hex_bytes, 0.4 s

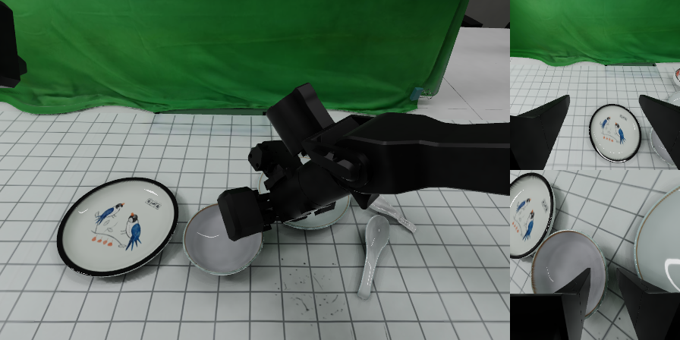R 16 383 248, -48 85 21, 81 33 48, 31. L -272 139 256, -2 64 77, 100 -1 3, 84. Camera 426, 3 74 68, 100 -3 0

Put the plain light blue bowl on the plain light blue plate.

7E57FE846800800800A63800800800800800800056
